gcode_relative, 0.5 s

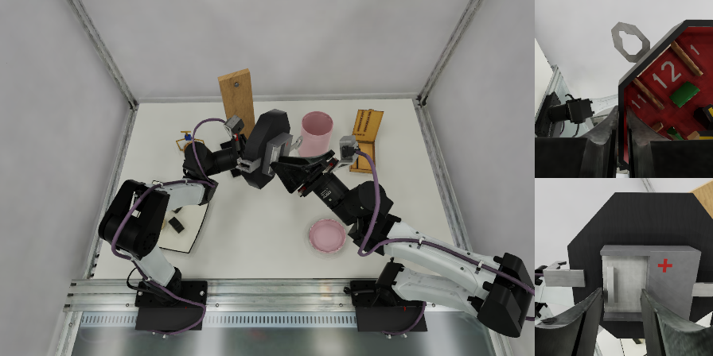R 213 -12 382, 65 68 34, 72 -41 -56, 35. L 279 12 284, 17 -97 18, -12 16 98, 5. Camera -160 2 970, 49 3 -87, 0 -100 -3

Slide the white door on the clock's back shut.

T1 G91 G1 X1.0 Y-1.8 Z0.8 A0.0 B-0.1 C0.0 S35.7
T2 G91 G1 X0.6 Y22.8 Z-10.4 A2.9 B-2.2 C0.0 S0.0
